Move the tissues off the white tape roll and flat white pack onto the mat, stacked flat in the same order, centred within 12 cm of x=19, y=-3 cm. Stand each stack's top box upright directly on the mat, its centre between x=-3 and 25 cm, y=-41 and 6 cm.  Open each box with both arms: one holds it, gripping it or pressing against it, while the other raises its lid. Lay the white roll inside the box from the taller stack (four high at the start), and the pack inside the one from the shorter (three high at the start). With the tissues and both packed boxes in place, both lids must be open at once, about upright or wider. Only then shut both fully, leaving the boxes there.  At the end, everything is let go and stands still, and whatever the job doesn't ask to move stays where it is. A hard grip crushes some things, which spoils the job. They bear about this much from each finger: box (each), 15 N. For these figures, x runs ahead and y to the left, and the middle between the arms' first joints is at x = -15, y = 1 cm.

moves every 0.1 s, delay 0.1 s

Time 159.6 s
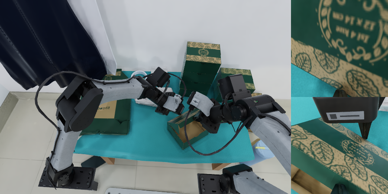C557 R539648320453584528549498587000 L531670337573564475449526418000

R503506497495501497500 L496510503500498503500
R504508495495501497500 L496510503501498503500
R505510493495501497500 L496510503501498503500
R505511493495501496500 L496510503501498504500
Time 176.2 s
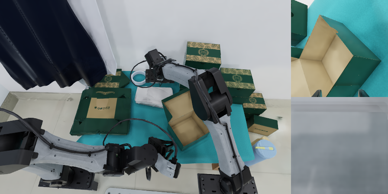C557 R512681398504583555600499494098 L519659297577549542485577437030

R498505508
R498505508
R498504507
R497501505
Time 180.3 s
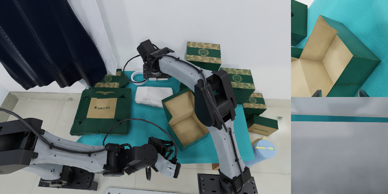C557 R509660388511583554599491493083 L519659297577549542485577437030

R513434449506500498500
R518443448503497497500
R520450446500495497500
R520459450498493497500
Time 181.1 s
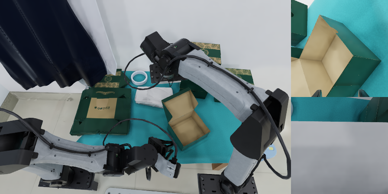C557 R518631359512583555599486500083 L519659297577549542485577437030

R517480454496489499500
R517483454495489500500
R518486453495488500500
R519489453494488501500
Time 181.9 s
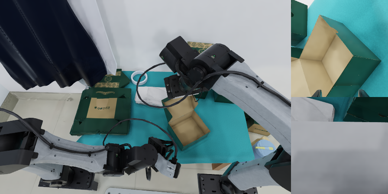C557 R528623337504587549598487515083 L519659297577549542485577437030

R520515457493486502500
R518523461493486503500
R517531464492486503500
R513537473492487503500
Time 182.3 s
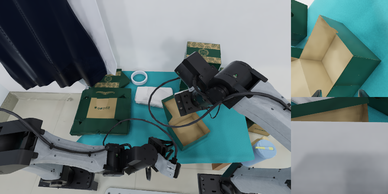C557 R535628324499590543596489526083 L519659297577549542485577437030

R510541479493487503500
R507544482493487503500
R505531485494489502500
R503530488495489503500
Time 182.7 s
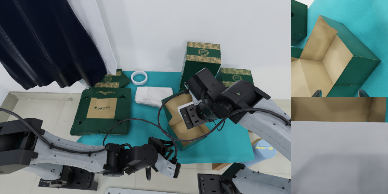C557 R539641319494593536594493534083 L519659297577549542485577437030

R500531492497490504500
R502534491496491503500
R502530491496491502500
R501519492497493502500
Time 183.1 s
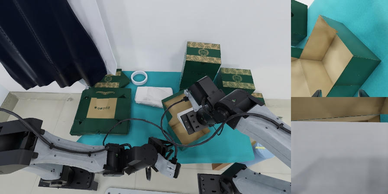C557 R540650319490594533592496539083 L519659297577549542485577437030

R500516492498493502500
R499515494499494503500
R500517494498495502500
R500515494498495502500
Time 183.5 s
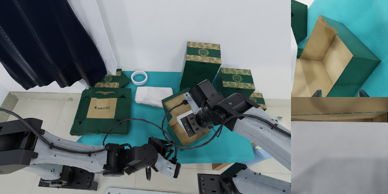C557 R540655319488594531591497542083 L519659297577549542485577437030

R499513494498495502500
R500514494498495502500
R500515494498495502500
R500515494498496501500
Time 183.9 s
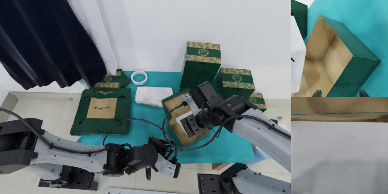C557 R540657319487594531590498543083 L519659297577549542485577437030

R500512493498496501500
R500509493498496501500
R500507493498496501500
R500507494498497501500
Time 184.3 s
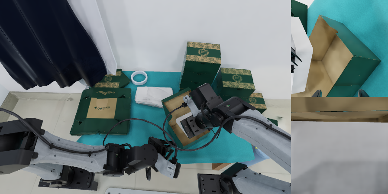C557 R540660319486594530590499545083 L519659297577549542485577437030

R499506494498497501500
R499506494498497501500
R500505495499497501500
R500502497
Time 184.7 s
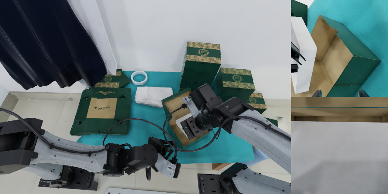C557 R540661318486595528589500546083 L519659297577549542485577437030

hold
R499498500
hold
hold
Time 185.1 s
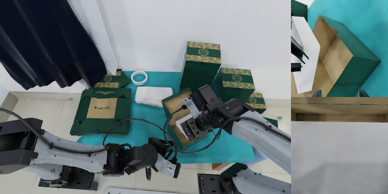C557 R540661318485595528588500547083 L519659297577549542485577437030

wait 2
R499508501
R499515503
R499524501
R500529500
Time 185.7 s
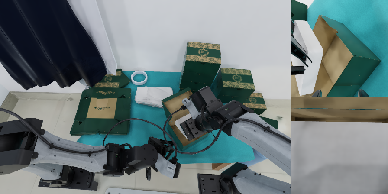C557 R539664319483594530588500547083 L519659297577549542485577437030

R501523498497501498500
R501521498497501498500
R500519500
R501520499
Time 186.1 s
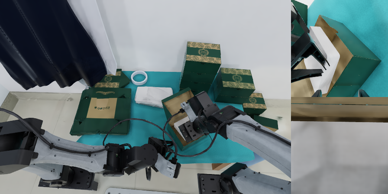C557 R539671319483594530588500547083 L519659297577549542485577437030

R502518498497501499500
R502515499
R501513498
R502512498
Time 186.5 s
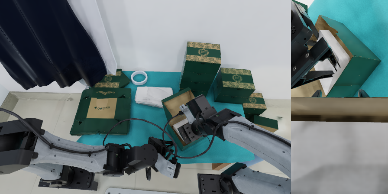C557 R539676319483594530588501547083 L519659297577549542485577437030

R501511498
R501512498
R501511498
R501508498
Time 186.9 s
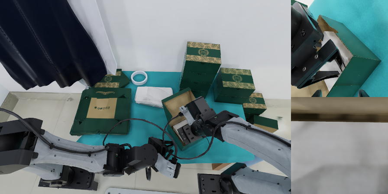C557 R539678319483594530588501547083 L519659297577549542485577437030

R501505498
R501504499
R501504499
R501504499
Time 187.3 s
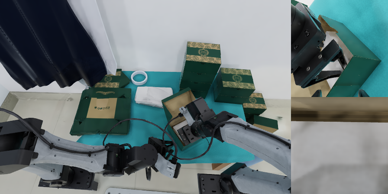C557 R539679319484594529588501547083 L519659297577549542485577437030

R501503499
hold
hold
hold
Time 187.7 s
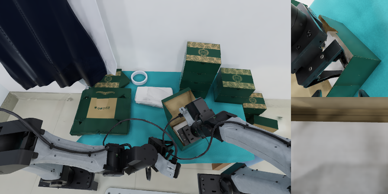C557 R539680319484595528588501547083 L519659297577549542485577437030

R500501500500500500514
R500500500500500500513
R500500499500500500507
hold
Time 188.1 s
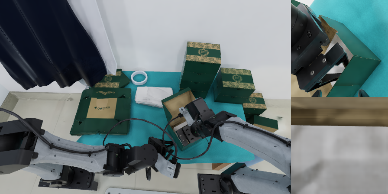C557 R539680319484595528588501547095 L519659297577549542485577437030

hold
hold
R500493500
R500487500
R499477501
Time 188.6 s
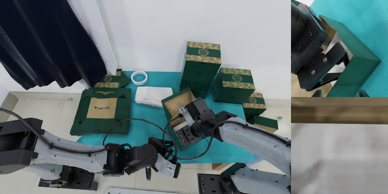C557 R540680318485595527588501547095 L519659297577549542485577437030

R496467507503500501500
R494457510505500502500
R494453510506500503500
R496450508506501503500
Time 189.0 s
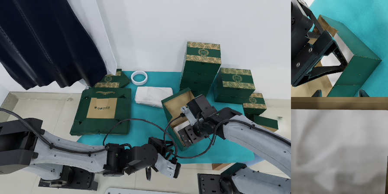C557 R541674316487596524588501547095 L519659297577549542485577437030

R497448507505500503500
R496461507505500502500
R495475509505500503500
R496485506504500502500
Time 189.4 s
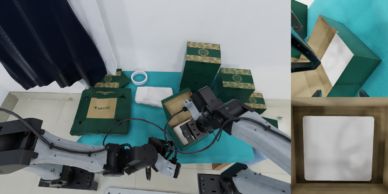C557 R541663316486596525588501547095 L519659297577549542485577437030

R497487505503500501500
R497487505503500501500
R497487506503500501500
R497490505503500501500
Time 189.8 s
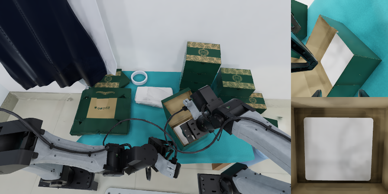C557 R541662316485595526588501547095 L519659297577549542485577437030

R499494503
R500497501
R500498501
hold
